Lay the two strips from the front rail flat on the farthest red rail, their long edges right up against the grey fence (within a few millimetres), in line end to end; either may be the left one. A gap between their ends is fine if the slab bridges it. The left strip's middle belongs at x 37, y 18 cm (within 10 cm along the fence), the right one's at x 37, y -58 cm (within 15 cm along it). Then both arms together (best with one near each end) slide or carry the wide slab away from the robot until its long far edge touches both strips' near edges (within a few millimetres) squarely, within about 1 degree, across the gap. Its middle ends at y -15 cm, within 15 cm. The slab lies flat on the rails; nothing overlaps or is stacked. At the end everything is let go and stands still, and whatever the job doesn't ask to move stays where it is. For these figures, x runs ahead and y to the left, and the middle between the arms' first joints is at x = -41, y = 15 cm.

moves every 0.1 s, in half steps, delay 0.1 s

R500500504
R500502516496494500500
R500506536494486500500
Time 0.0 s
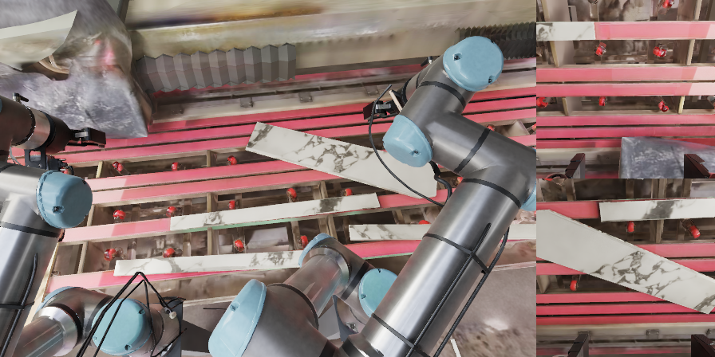C560 R569644379495589546400499491088 L388645361494589545401498490087

R499512562488476498500
R495522590484466498500
R486538620480456496500
R472558648476448494500
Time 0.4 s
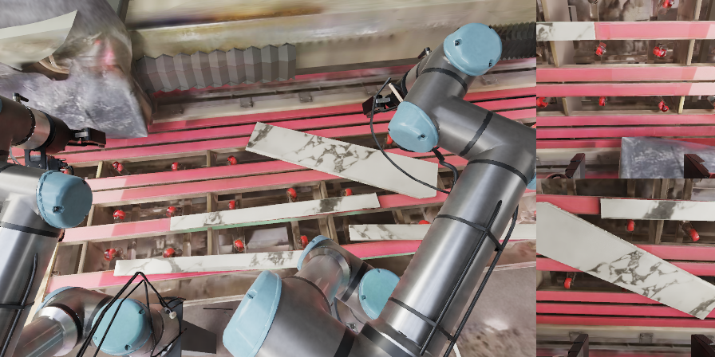C560 R569645385492591542402499482088 L388645361494589545401498490087

R454582673474440494500
R431610693472432492500
R405642707470428490500
R418618661476442492500
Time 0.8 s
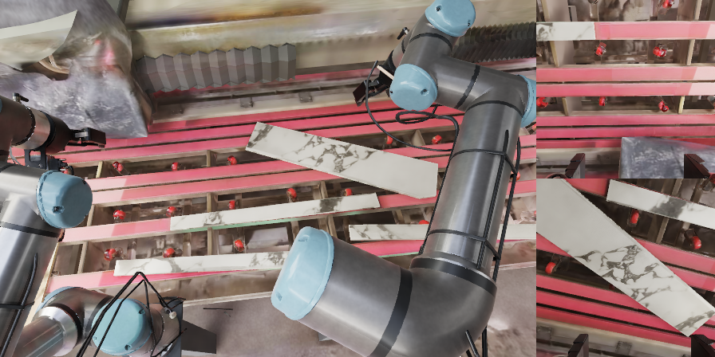C560 R564654404485595529409498460088 L388645361494589545401498490087

R394644661476440492500
R368670660476438490500
R390642623480450492500
R362672626478444490500
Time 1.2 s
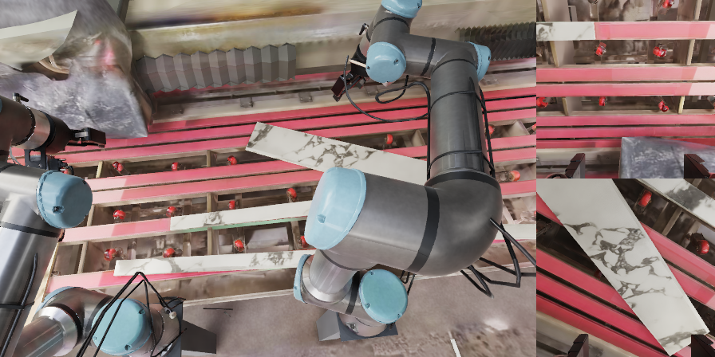C560 R554668422483597516420496440088 L388645361494589545401498490087

R338700618478440490500
R367664592482452492500
R345690584480448492500
R331706570480446490500
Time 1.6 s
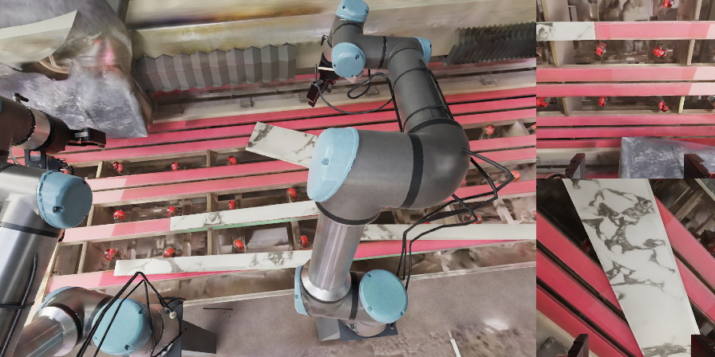C560 R535691439485599502438492422088 L388645361494589545401498490087

R365666552484458492500
R353682540484456492500
R354684528486456492500
R356684518486458492500
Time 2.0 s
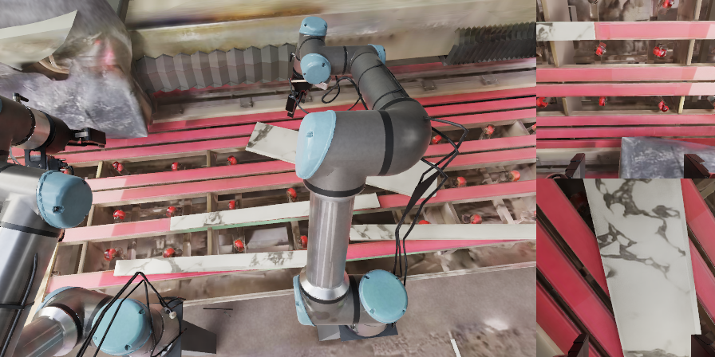C560 R520710445488599493452488413088 L388645361494589545401498490087

R370668510488462492500
R398630503490470494500
R432588499494480496500
R460552499496488498500
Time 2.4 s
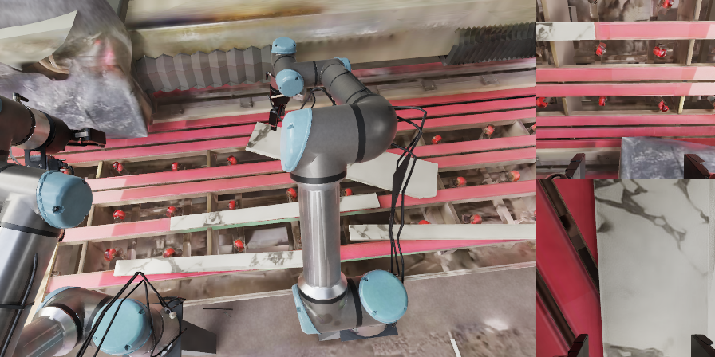C560 R503731447493599485466484407088 L388645361494589545401498490087

R480528500498494498500
R490514500
R496506502
R498504500
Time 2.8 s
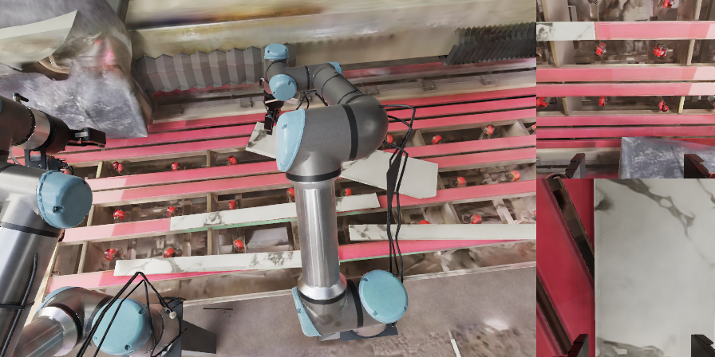C560 R499737447495598483471483406088 L388645361494589545401498490087

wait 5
R500500500
R500502500
R500504500
R500506500
R500508500
R500510498
R500512498
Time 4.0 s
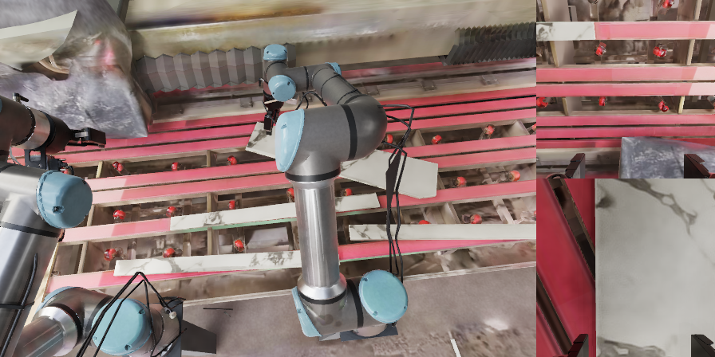C560 R498738447495599484471483406088 L388645361494589545401498490087

R500510498
R500510498
R500510498
R500510498
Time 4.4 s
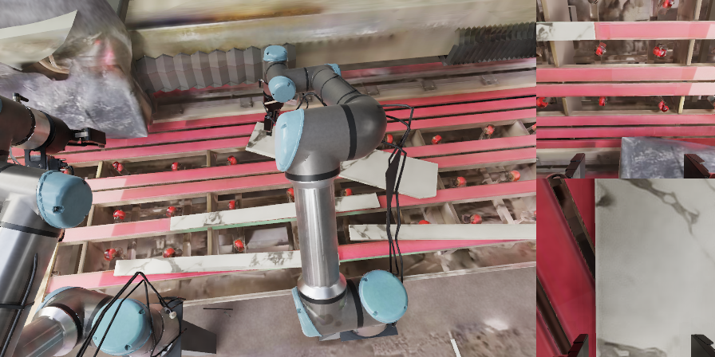C560 R498739447495599484471483406088 L388645361494589545401498490087

R500510498
R500510498
R500510498
R500510498
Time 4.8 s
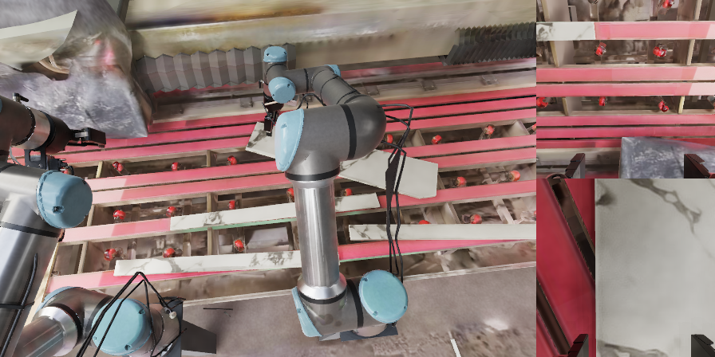C560 R498740447495599484471483406088 L388645361494589545401498490087

R500510498
R500510498
R500510498
R500510498
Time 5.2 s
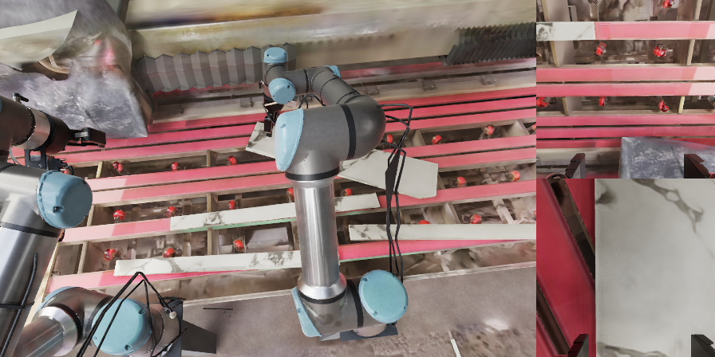C560 R498741447495599484471483406088 L388645361494589545401498490087

R500510498
R500510498
R500510498
R500510498
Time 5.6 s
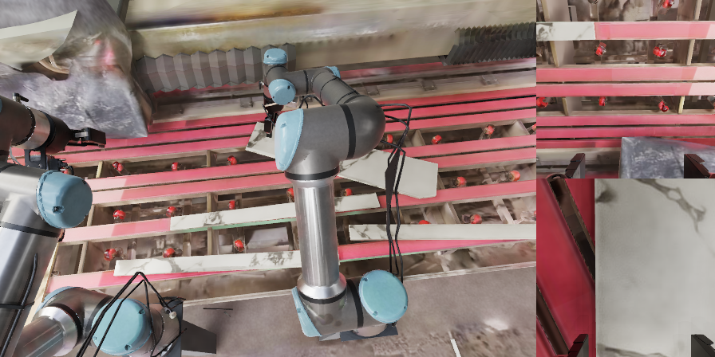C560 R498742447495599484471483406088 L388645361494589545401498490087

R500510498
R500510498
R500510498
R500510498
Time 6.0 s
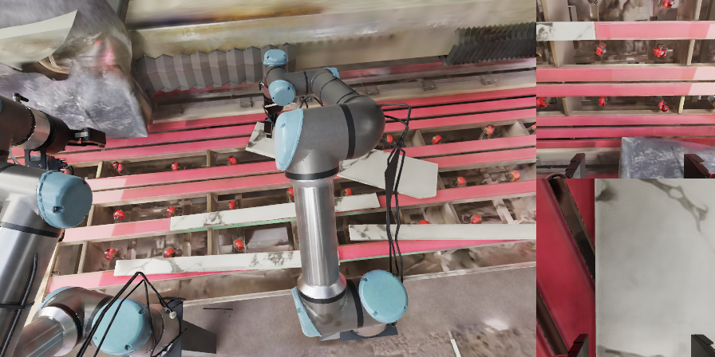C560 R498743447495599484471483406088 L388645361494589545401498490087

R502510498
R500510498
R500510498
R500510498
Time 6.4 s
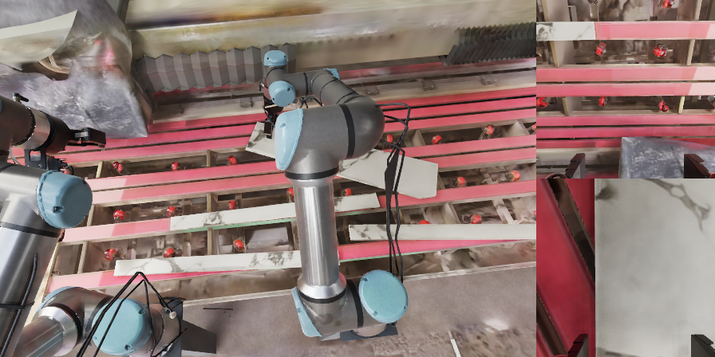C560 R498744447495599484471483406088 L388645361494589545401498490087

R500510498
R500510498
R500510498
R500510498
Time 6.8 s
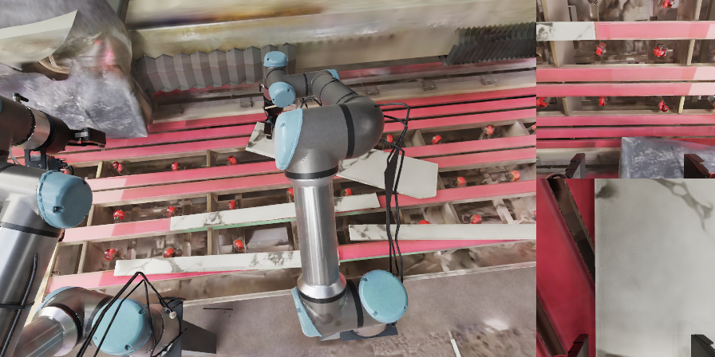C560 R498745447495599484471483406088 L388645361494589545401498490087

R500510498
R500510498
R500508498
R500508498
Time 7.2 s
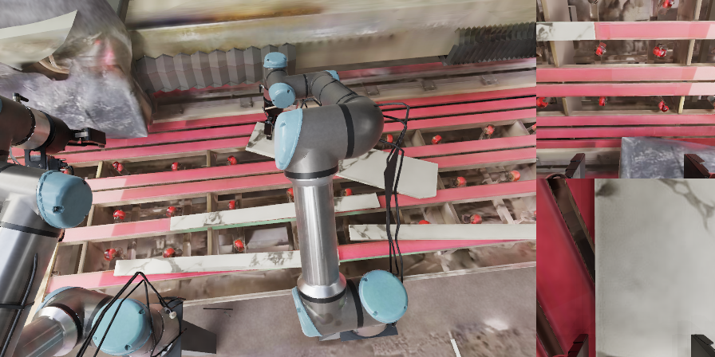C560 R498746447495599484471483406088 L388645361494589545401498490087

R502508498
R502508498
R502510498
R500510498
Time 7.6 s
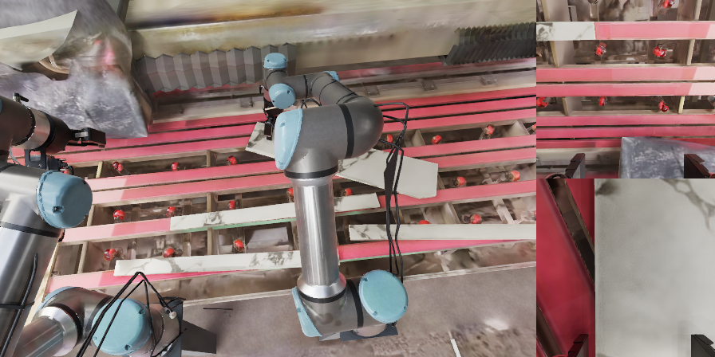C560 R498746447495599484471483406088 L388645361494589545401498490087

R500510498
R500510498
R500508498
R500506498
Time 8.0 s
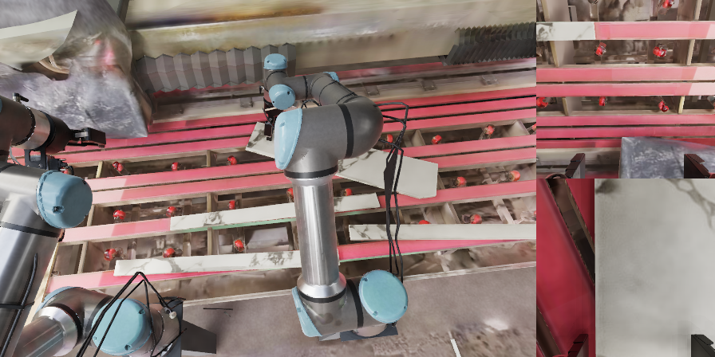C560 R498747448495599484471483406088 L388645361494589545401498490087

R500500500
hold
R500498500
R500496498
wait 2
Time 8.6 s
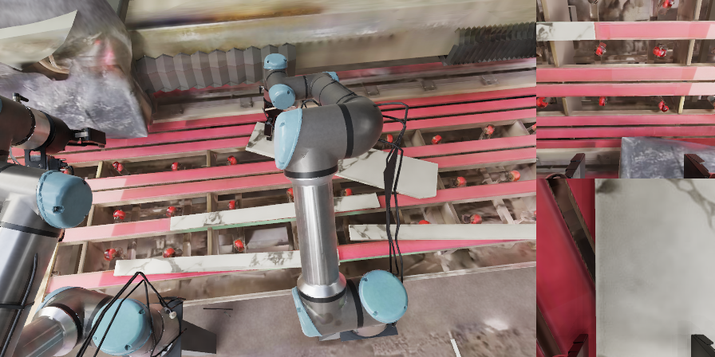C560 R498747448495599484471483406088 L388645361494589545401498490087

R500496496
R500494492
R498494488
R498494484
R496496482
R494498480502498500500
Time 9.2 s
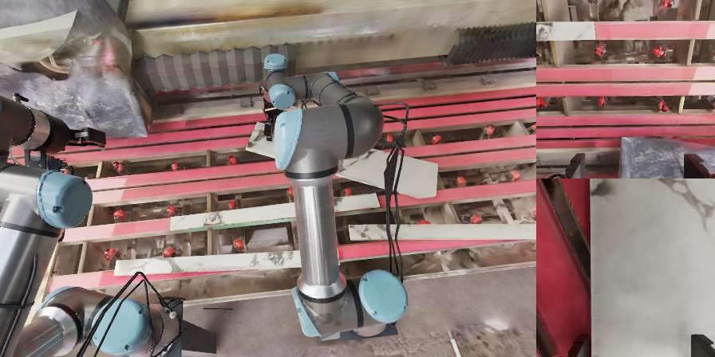C560 R498746446495598483471482406088 L388645361494589545401498490087

R490498476502494500500
R488498470500492500500
R486500464500490500500
R483500460500490500500
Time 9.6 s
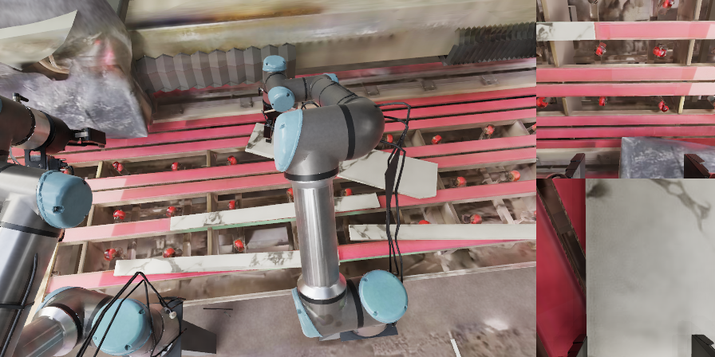C560 R498746444495599484472483405088 L388645361494589545401498490087

R483502458500490500500
R483502456500490500500
R485502458498490500500
R487500462498490500500
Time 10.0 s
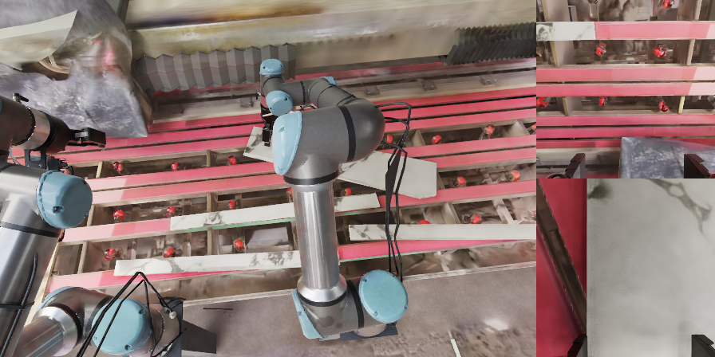C560 R496746440496599484476484404088 L388645361494589545401498490087

R492500470498492500500
R494502478
R496492490
R500500500500500500500
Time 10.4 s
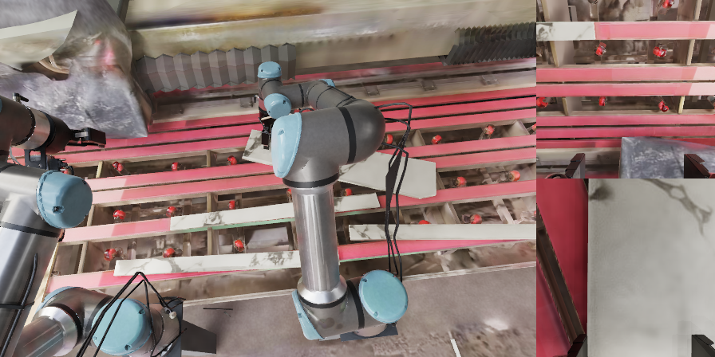C560 R495746437497599484479483404088 L388645361494589545401498490087

hold
R500500504
R500500506
R500500506
R500494508
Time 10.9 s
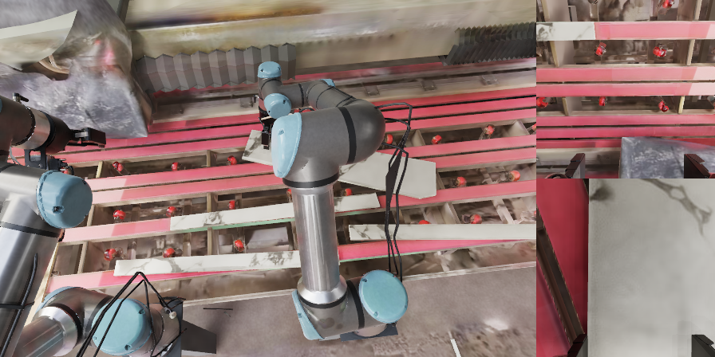C560 R495746437497599484479483404088 L388645361494589545401498490087

R502488510
R502470508
R502454508
R500432494
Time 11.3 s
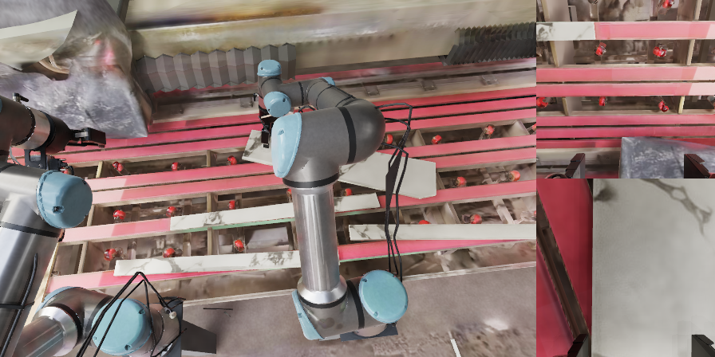C560 R495745437497599484479483404088 L388645361494589545401498490087

R496412482
R496428480
R496446484
R496468488
